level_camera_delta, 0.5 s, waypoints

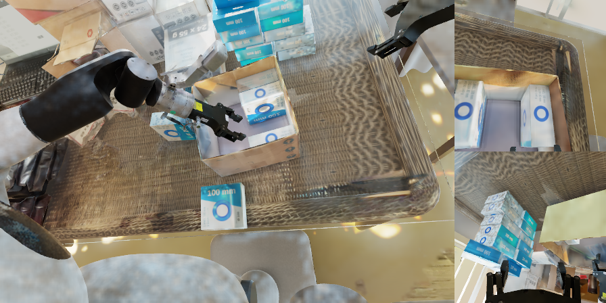R 179 400 366, -45 77 46, -49 22 -84, 69. L -130 538 285, 62 78 -7, 17 -22 -96, 53. Camera 718, -26 89 37, 96 28 0

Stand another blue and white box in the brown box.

R500500500500500500500 L500472500498500499516
